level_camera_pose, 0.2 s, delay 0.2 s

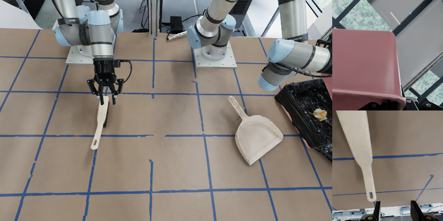R -194 626 394, 7 70 -71, 100 -7 3, 45. L 680 377 371, 95 -5 -31, -25 -72 -65, 4. Camera 792, 5 86 50, 100 -6 0
R452657349507570429600493503045 L670594343595495469475428435004

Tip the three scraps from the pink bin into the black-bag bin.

L669595342595494469474429435000
